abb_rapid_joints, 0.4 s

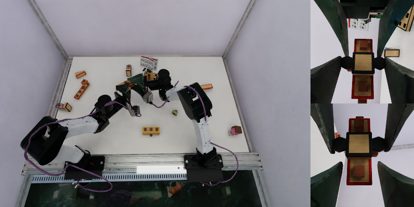R joints 29 126 70 60 -72 -78, 384 76 176, -19 98 2, 14 1 99, 53. L joints -35 82 26 50 7 85, 348 80 181, 74 -67 -10, -14 0 -99, 64. Camera -154 -36 928, 48 -3 -88, -2 -100 2
T_ROB_R: MoveAbsJ [28.5,125.7,70.1,60.2,-72.0,-77.5], vmax, fine, tool0;
T_ROB_R: g_MoveTo 53.3;
T_ROB_L: MoveAbsJ [-35.4,82.0,26.2,49.7,7.0,85.4], vmax, fine, tool0;
T_ROB_L: g_MoveTo 63.5;

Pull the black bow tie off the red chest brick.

T_ROB_R: MoveAbsJ [28.5,125.7,70.1,60.1,-71.9,-77.6], vmax, fine, tool0;
T_ROB_R: g_MoveTo 13.4;
T_ROB_L: g_MoveTo 21.8;
